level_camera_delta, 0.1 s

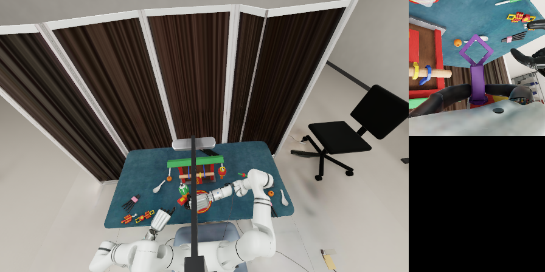R -129 938 373, -62 61 49, -70 -16 -69, 15, tips 3 106 104, -9 120 135, -14 82 80, -29 82 69, -48 84 66. L -237 1026 328, 46 68 57, 45 -73 51, 60, tips -2 86 123, 13 136 140, 14 82 76, 29 81 63, 47 85 58. Camera 1255, -3 73 69, 100 4 0

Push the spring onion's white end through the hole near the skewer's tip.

R489500468481502496485t500500501i500499500 L484520501489487489506t500500500i500500500m500500500
